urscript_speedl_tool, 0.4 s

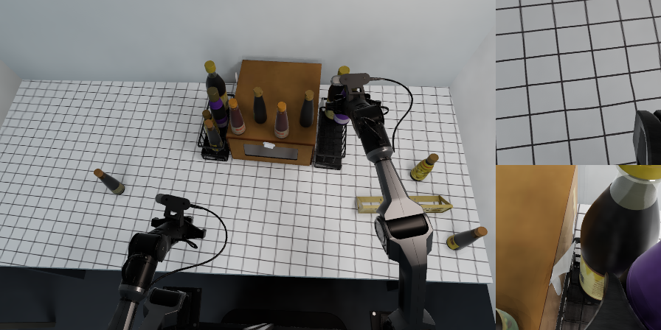R 220 789 584, 1 66 75, 100 1 -2, 47. L -246 850 248, 13 85 51, 97 0 -25, 0. Camera 1029, -9 90 43, 100 10 0

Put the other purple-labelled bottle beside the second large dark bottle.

speedl(in_tool([-0.007, -0.026, 0.017, 0.06, 0.01, -0.06]), a=5) # right
rq_move(251) # right
speedl(in_tool([0.000, 0.000, 0.000, 0.00, 0.00, 0.00]), a=5) # left
rq_move(255) # left
